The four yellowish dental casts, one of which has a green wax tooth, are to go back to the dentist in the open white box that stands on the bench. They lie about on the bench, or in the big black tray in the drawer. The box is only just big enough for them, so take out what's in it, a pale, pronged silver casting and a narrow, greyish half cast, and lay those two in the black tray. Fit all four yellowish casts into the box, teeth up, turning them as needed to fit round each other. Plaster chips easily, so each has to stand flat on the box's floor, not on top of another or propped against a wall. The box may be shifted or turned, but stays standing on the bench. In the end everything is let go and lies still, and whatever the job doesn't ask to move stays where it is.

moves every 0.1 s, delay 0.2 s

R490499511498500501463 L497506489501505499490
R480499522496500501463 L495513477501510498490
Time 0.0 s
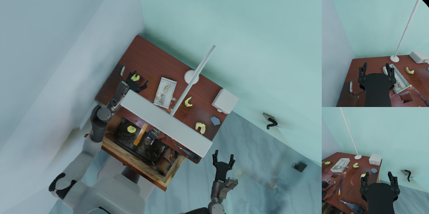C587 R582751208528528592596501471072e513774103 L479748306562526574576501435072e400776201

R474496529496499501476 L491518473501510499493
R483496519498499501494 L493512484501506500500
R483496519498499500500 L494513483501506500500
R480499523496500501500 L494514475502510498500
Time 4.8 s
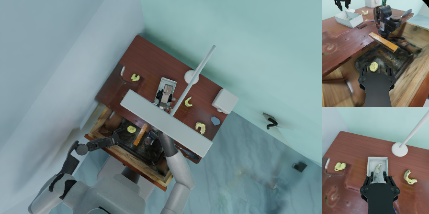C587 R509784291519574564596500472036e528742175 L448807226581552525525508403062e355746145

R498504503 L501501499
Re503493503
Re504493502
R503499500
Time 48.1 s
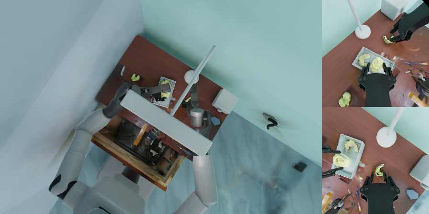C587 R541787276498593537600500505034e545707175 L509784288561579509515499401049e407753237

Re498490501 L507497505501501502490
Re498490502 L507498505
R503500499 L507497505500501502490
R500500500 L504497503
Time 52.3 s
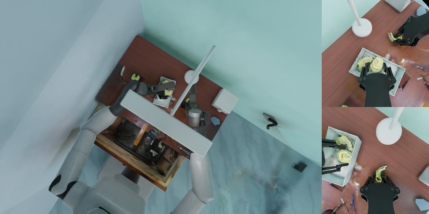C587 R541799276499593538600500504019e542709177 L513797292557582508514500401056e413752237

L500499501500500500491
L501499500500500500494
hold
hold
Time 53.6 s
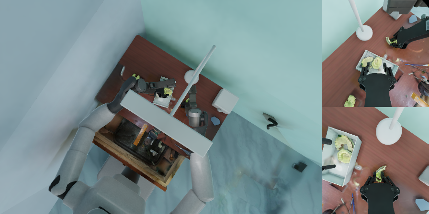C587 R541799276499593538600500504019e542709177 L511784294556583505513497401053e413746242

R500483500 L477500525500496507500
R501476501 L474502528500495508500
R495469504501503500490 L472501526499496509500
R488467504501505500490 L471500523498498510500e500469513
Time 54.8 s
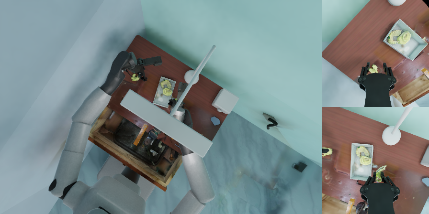C587 R523782278510593536598498478019e540704179 L478785316521598500525495403053e418719252

R483500504501504501490 L484502501500498506500
R487503504501506500490 L484504498500498506500
R485504503500505501490e489522504 L485503499501499506500
R489503503500504500490e491524502 L488503498500499504500
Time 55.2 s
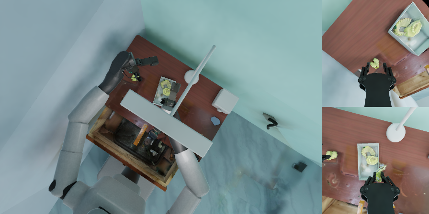C587 R513783278512593536595499470019e536711181 L470787316511599499530496405053e415716253

R488503502501504502490 L490502499500499503500
R492500503501503501490 L492501499500499503500e499491501
R495500503500502500490 L494501499500499503500e500490501
R494500502500503500490e493509502 L490501502501499504500
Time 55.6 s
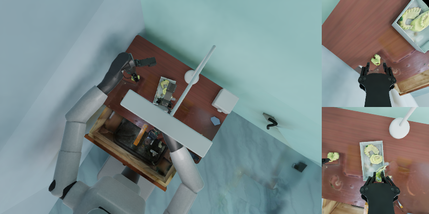C587 R509786279514593535593499464019e532717183 L466788315506600499531498405053e413715253

R495500502501503500490e494511501 L492502500500499503500
R493501502 L493501499
R497499502 L496501499
R499497502 Le501495500
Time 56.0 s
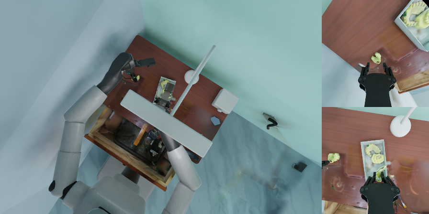C587 R506787279515593535592499462019e530720183 L463788315502600500533499405053e413713254

R501496502 Le503495500
R501496502 L497499502
R501497503
R501497503
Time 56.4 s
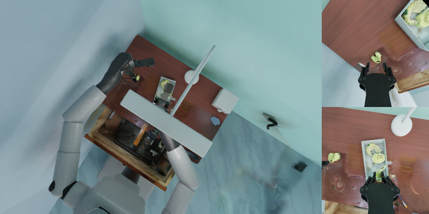C587 R505787279515593535592500462019e530721183 L462788315501600499533499406053e412711254

R501497502
R501498501
hold
hold
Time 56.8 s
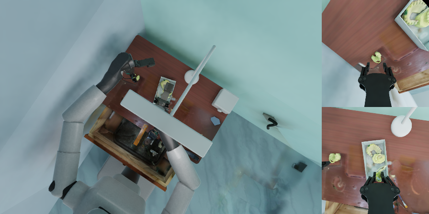C587 R506787279515593535592500461019e530721184 L462788315501600499533499406053e412711254

hold
R500511500
R500523500500499500490
R499529497 L499509500
R499524497 L499517500e506503499
R499515499 L499515499e506501499
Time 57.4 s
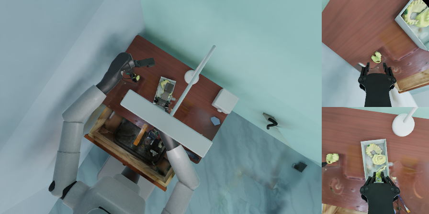C587 R506792280515592536592500462019e529722183 L462789315501600500533500405053e412711254

R500508498e498509498 L496511502
R501504497e500508497 L499510501
R499504496 L500512499
R500502498 L501508499
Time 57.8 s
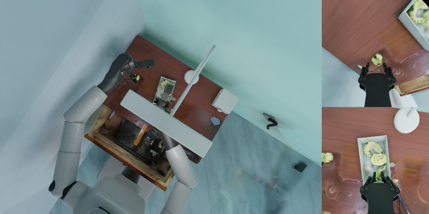C587 R506797279515592536592500462019e528725183 L462794315501600500533500405053e413712254

R499502499 L501506499
R500502499 L501507499e507498499
R499503499 L501508499e508498499
R499503499 L496506503
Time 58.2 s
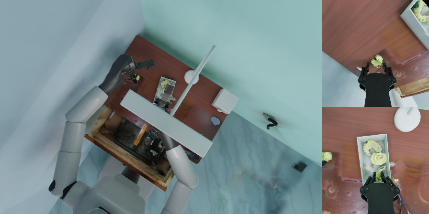C587 R506797279515592535592500462019e529726182 L462798314502600499533499406053e414714253

R499503499 L499505501
R500502499 L500504500500499501480
L501502499500499501480
L500501499500500500488
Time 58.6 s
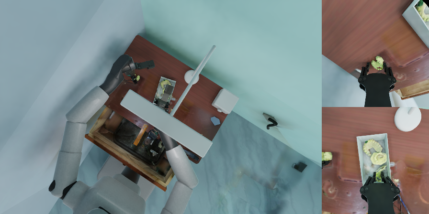C587 R506798279515592535593500462019e529727182 L462800315501600500533499406049e415714253

L500501500499500500488
L500501499499500500488
hold
hold
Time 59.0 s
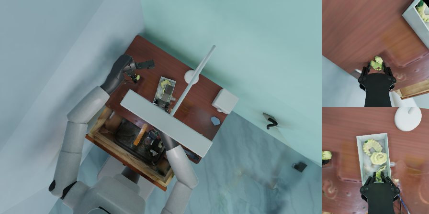C587 R506798279515592535593500462019e529727182 L462800315501600499533499406045e416714253

hold
hold
R500500500500500500514
hold
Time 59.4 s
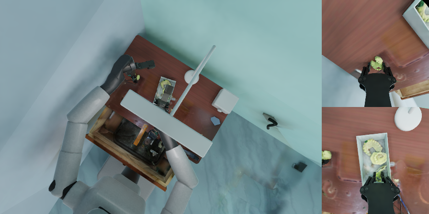C587 R506798279515592535593500462019e529727182 L462800315501600500533499406045e416714253

hold
R500500500500500500492
R500500500500500500491
R500500500500500500494
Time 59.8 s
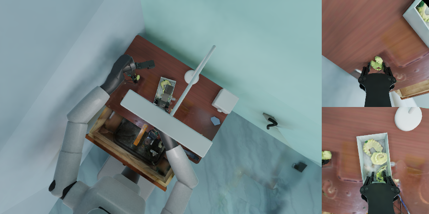C587 R506798279515592535593500462030e529727182 L462800315501600499533499406045e416714253

hold
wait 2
R500489500
R500478500
R499471502
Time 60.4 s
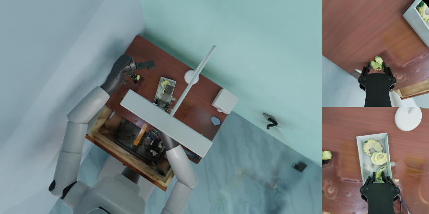C587 R506797278515593535592499462023e529726182 L462800315501600499533499406045e416714253

R499471502
R509477492504498499500 L500487500
R518482483507497497500 L500474500
R524489477507497497500 L508466499501502500490
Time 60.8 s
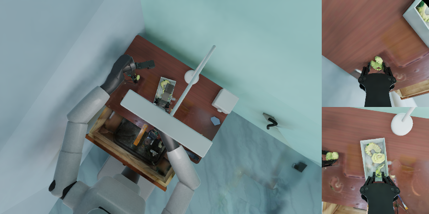C587 R507788278515592536593500462023e532723181 L462800314501600499533499406045e416713253

R520493477507495498500 L515465494502505500490
R519496479507496498500 L517469491501506499490e500473500
R517494479507497498500 L521478488501507499490e505477499
R517493478507496498500 L523484488503510501490
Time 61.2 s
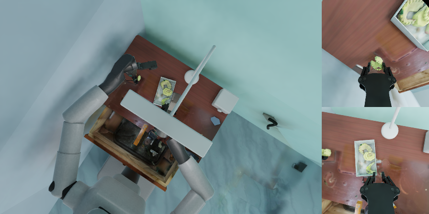C587 R517783270517587546594500466023e547724170 L466789311501600498529498404045e415707254

R518492479507496498500e525492468 L529488482501511500490
R519493478507497498500e523491467 L529491482500510499490
R521491478507496497500 L530494481501510499490
R519492479506496498500 L529496481501510500490
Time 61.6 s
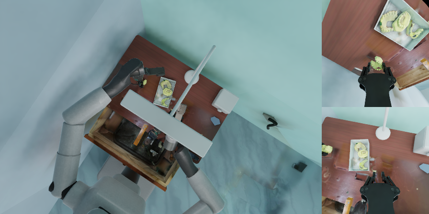C587 R526780260517580557596500471023e558723155 L477784304500600499515498401045e419701253

R510495488503498499500 L530497480500511499490e519491494
R501499496 L530499481501510499490e520491493
R497500500 L524498487502509501490
L517498490501506500490
